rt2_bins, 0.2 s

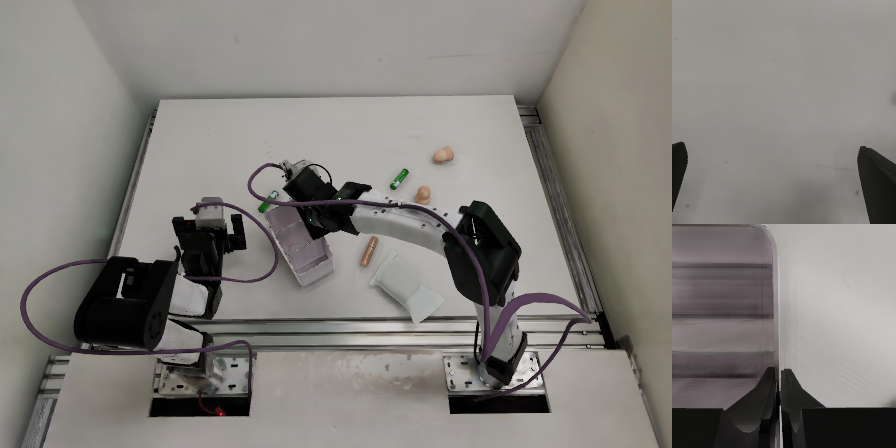R 307 70 104, 53 28 -80, 50 -86 3, 2. L 329 308 79, 97 11 -23, 9 -99 -10, 90. Camera -175 21 939, 50 0 -86, -1 -100 -1

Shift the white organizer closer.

0 128 128 125 128 128 128 255 128 128 128 128 128 128 2
